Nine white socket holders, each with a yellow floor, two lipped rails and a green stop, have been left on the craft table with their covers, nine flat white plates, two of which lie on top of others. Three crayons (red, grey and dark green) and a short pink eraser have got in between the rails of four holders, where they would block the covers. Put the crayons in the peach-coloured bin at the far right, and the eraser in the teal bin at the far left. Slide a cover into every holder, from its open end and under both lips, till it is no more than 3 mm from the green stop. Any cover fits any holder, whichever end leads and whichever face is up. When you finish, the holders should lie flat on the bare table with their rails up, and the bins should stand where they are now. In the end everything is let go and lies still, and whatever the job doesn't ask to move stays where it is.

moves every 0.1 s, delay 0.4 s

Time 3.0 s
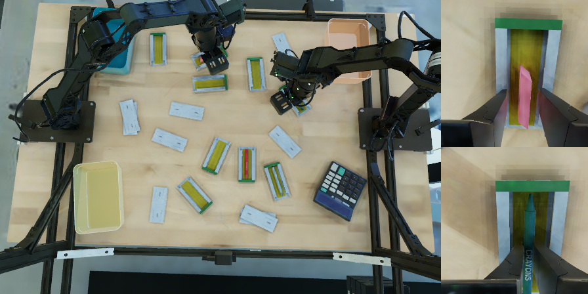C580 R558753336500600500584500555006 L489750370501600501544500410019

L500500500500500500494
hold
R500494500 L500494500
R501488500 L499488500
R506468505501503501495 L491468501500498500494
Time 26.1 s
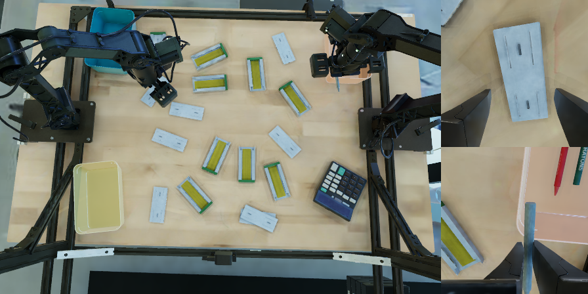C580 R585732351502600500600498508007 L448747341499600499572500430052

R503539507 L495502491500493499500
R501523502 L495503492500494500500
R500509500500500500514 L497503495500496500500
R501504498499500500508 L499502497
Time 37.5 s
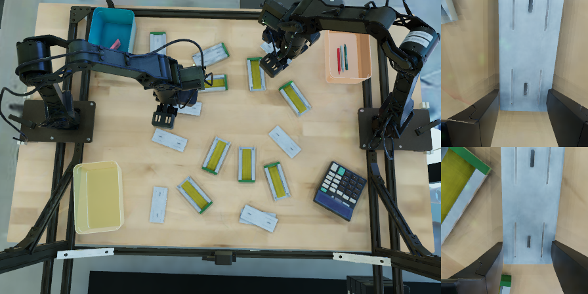C580 R548746362502600500568499573038 L462751331499600499487499401038

R479500471501450498490 L493496511500495501490
R479500471501450498490 L493498511500495502490
R479499471501449498490 L493499510500495501490
R480499471502450499490 L493500510500495501490
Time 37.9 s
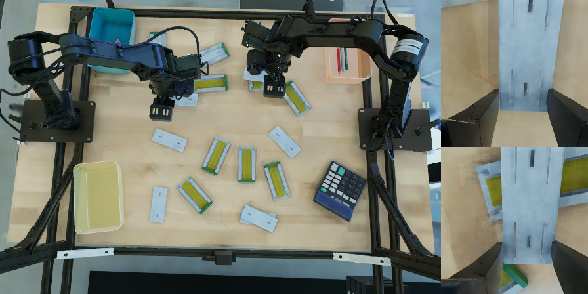C580 R539746351503600501503499600038 L459747336498600500494500400038

R479499471502450499490 L493503511500495501490
R479500471502450499490 L493505510500495501490
R480503473502453499490 L493508509500496501490
R482508475502457499490 L494509509500496501490
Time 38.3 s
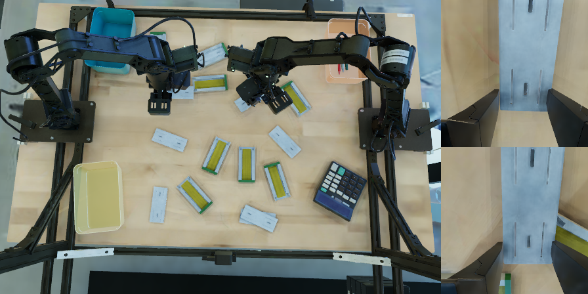C580 R531746339504600504438500578038 L456746340496600500501500400038

R488510484502472500490 L496507507
R493510492501485500490 L498504504
R497506497500495500490 L500502501
R499502499
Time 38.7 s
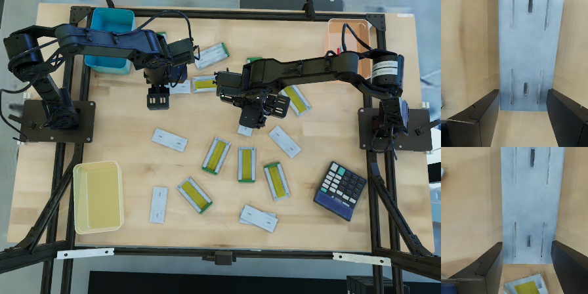C580 R523747327501600507402500522038 L454748344495600499508500400038

hold
hold
hold
R500500496500500500506 L504500501500500500506
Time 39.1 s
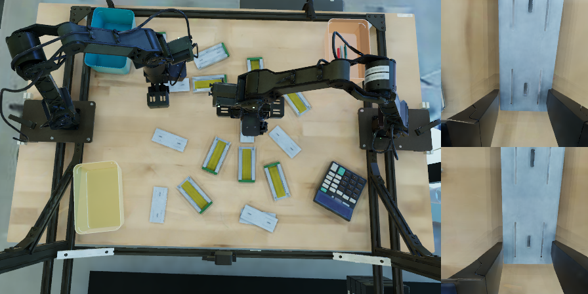C580 R520750324500600507400500502038 L453750345494600499509500400038

R500501493 L508499501501500501500
R500502489500500500508 L512500501501500501508
R500502488 L513502501
R500504487 L513504501
R500506488 L512505501
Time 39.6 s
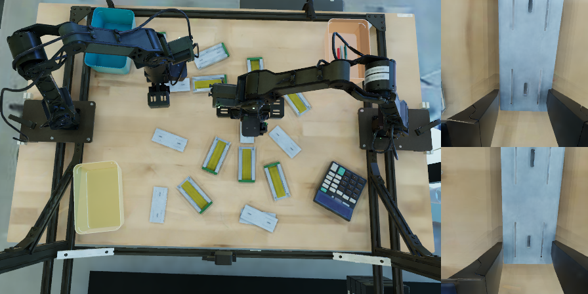C580 R520750324500600507400500501038 L454750345494600499509500400038

R500506485 L515504502500500499500
R500504483499500500500 L517503502
R500503480498500500500 L520502502500500497500
R500502479498500500500 L521502503500500497500
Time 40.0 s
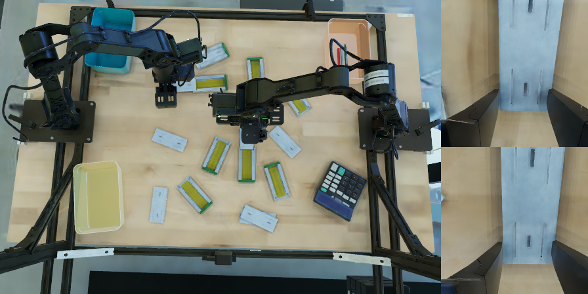C580 R520751319500600507400500501038 L459751346493600500509501400038

R501502479 L521501502
R500501480498500500500 L520500502
R500501485 L515500501
R500500488 L511500501500499499500
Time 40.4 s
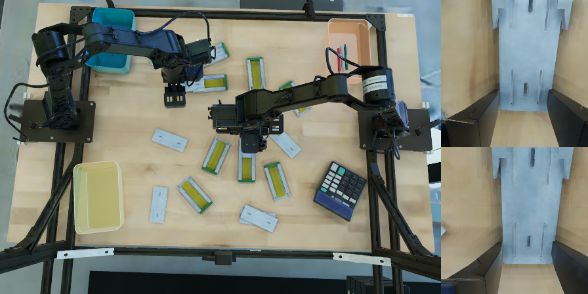C580 R520752312500600506400500501039 L466752346495600501509501400039

R500500494 L506500501
L502500500
hold
hold
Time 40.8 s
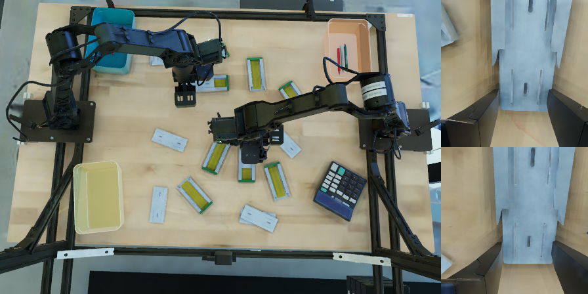C580 R520753305500600504400500501039 L473753347496600501509501400039

hold
R500501501500500500514 L500501501500501500514
R501502501500500500508 L499502501500503500507
R500501505 L495502501500502499500
R500501509499500500500 L491502500
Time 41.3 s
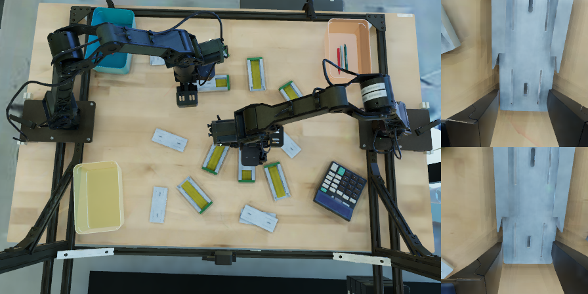C580 R520753304500600504400500501039 L473753347497600501509501400039

R500500512498500500500 L488500499500500498500
R500500513 L487500499
R499499508498500500476 L491500499500500499477
R500499504499500500476 L496500500500500499477
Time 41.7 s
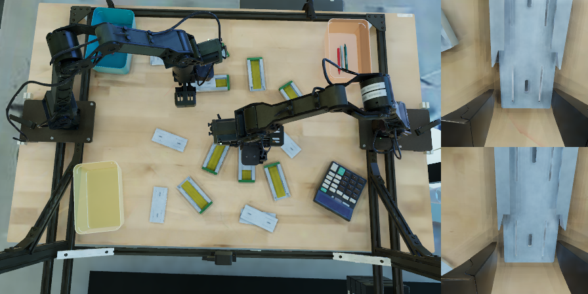C580 R520753305500600504400500502047 L472753347497600501507501400046

R500500498499500500486 L502500500500500499487
R500500495 L505500500
R499499488 L513499501
R499500483 L519499501
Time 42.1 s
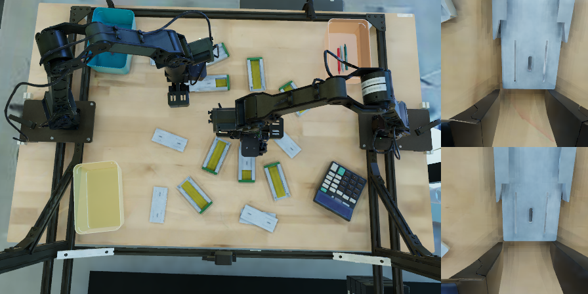C580 R520753309500600502400500502031 L468753347499600501508501400030

R499500481 L521499501
R500500483 L520500501
R499499489 L513500501
R499500494 L507500501
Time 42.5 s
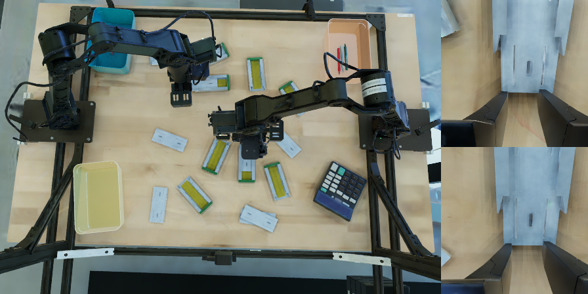C580 R520753306500600501400500502023 L471753348500600501507501400023

R499500497
hold
hold
hold
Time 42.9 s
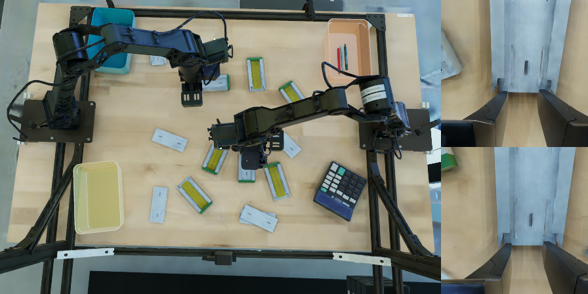C580 R520753300500600501400500502023 L478753348500600501507501400023

hold
R501493500 L500493499
R501485500 L499486500
R503483490500509501500 L496483493500502500500
R505485481499519501500 L492485487500504500500
R510492465498534500500 L485492476500508500500
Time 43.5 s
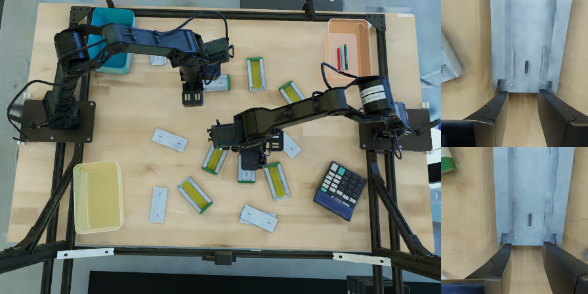C580 R520753300500600501400500502023 L478753348500600501507501400023

R514497455498545500500 L480498468500510500500
R516500447498551500529 L476502463500511500529
R517501447498552500529 L477500463500511499529
R516500447498552500518 L476501463500511500518
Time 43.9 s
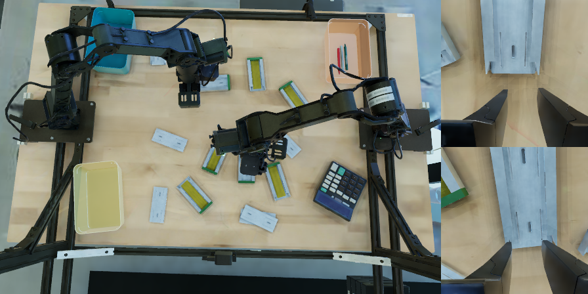C580 R521747295500600502402499520023 L476747344500600500504500400023

R517500447498552500500 L477501463500511500500
R516500447498552500500 L477501463499512500500
R516500447498552500500 L476500463499511500500
R515500451498549500500 L478500465500510500500
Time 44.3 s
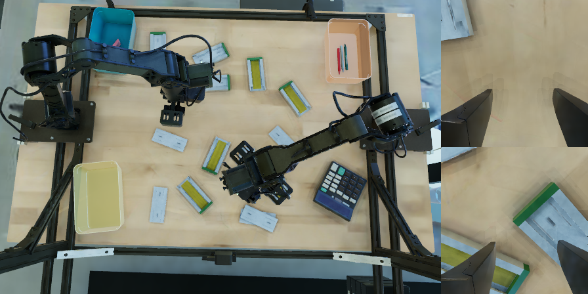C580 R527747274500600501438499578050 L467747330500600500489500401051

R514500454498545500500 L480501468500510500500
R510500470499529499500 L487503480500506500500
R505500484499515500500 L493505489500503500500
R501501495500505500500 L498503496
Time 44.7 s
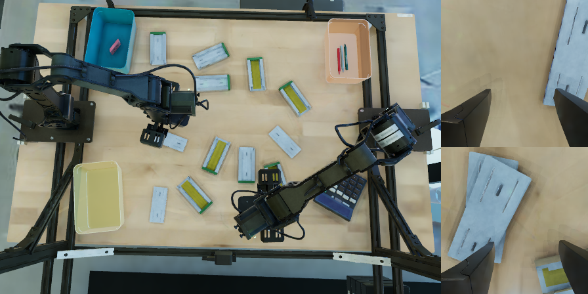C580 R533747256500600501497499600052 L458747317500600500474500403052

hold
hold
hold
hold
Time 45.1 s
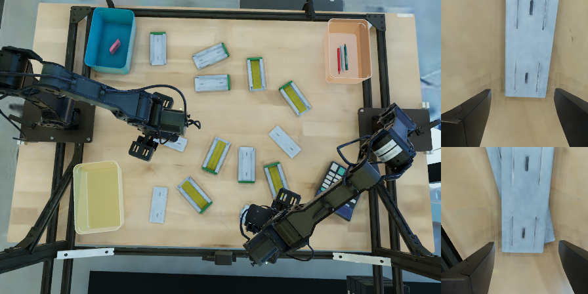C580 R537748243500600501540499591052 L453748308500600500466500406052

R500504500 L500505500
R500508500 L500510500
R500511500 L500512500
R500511500 L500513500
R500508500 L500508499
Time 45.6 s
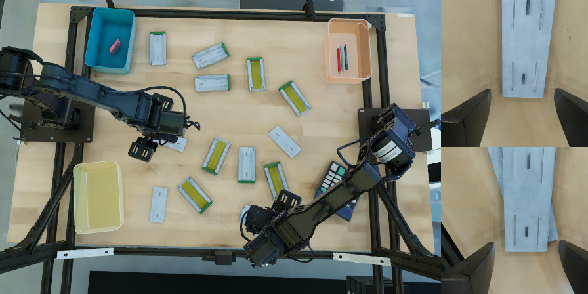C580 R537748242500600501542499591052 L452748307500600500465500406052

R500505500 L499505500
R500501500499500500477 L500502500500499500476
R500500501499500500477 L500500500500500500476
R500500500500500500486 L500499500500500500486
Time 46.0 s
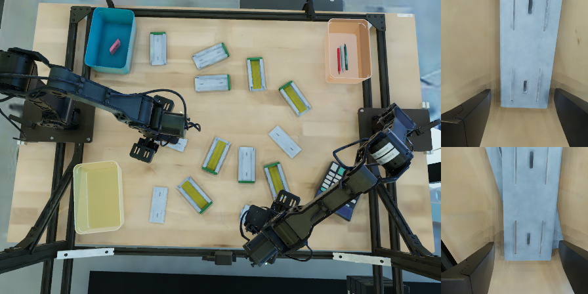C580 R537752242500600501542499591052 L452753307500600500466500406052

R500500500500500500492 L500500500500500500492
R501500500500500500492 L501500500500500499492
R501500501500500500492 L500500500500500500491
hold
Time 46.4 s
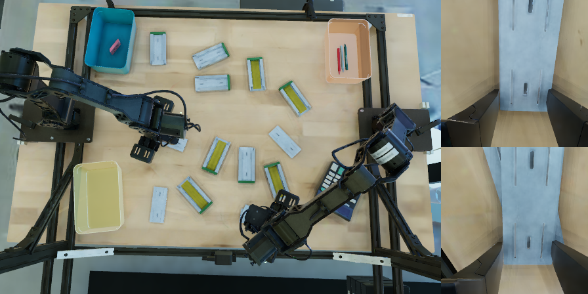C580 R537752242499600501542500591038 L452754307500600500466500406038

hold
hold
hold
R501493500500502500490 L501497498500502500490
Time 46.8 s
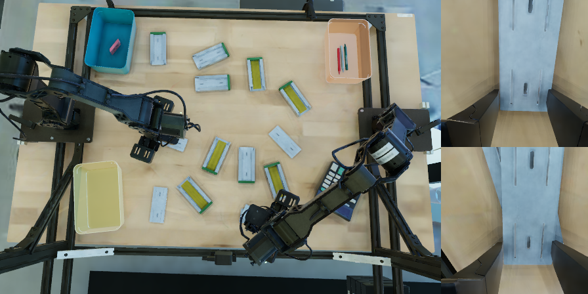C580 R537752242499600501542500591038 L452753307500600500466500406038

R502486499500503500490 L501494496500503500490
R510483496499515499490 L502486488501510501490
R517485494498525498490 L503479482501516502490
R523492492497536497490 L504482476501520502490
R526498490496541497490 L504489475502521502490
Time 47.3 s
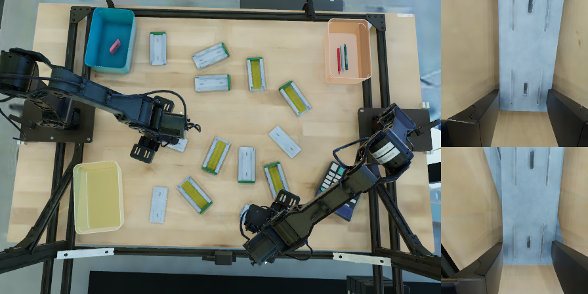C580 R537751242499600500543500590038 L453753307500600500465500406038

R527504490496540497490 L505499475502521502490
R524508491497537497490 L504505478502519502490
R516510493498523499490 L502509486501513502490
R508510497499513500490 L502510492500507500490
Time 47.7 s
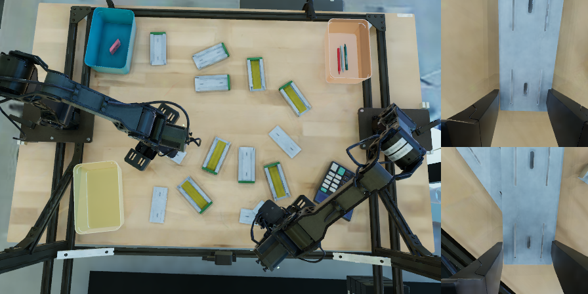C580 R544746240501600499573500568038 L454746299498600501445500416038

R502505499499504500490 L501506498
L500502500
hold
hold
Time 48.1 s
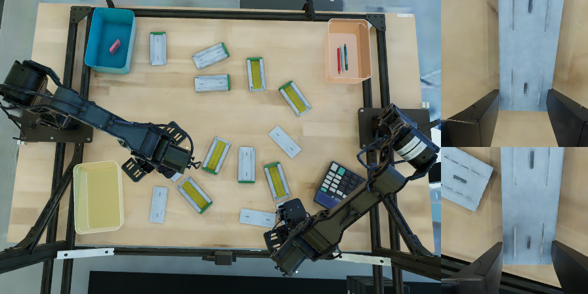C580 R552749236501600495595500531038 L455748292496600504427500431038

hold
hold
R499500503500500500506 L502501497501500501506
R498501506 L505501494
